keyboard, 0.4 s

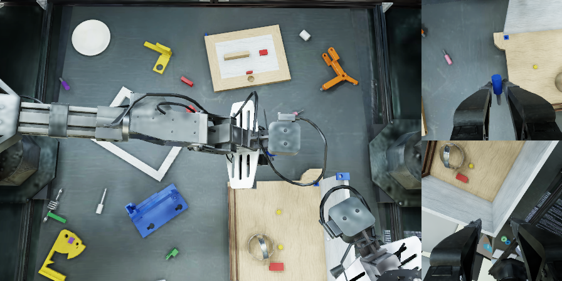R 228 616 -84, -4 100 6, 88 1 47, 34. L 110 681 116, 62 78 -3, -3 -1 -100, 11. Camera 857, 0 98 20, 100 0 0

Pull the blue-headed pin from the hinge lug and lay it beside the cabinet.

R> a73 f66 w8 k2 e9 l1 x1 L> a63 f63 w21 q2 j22 x6
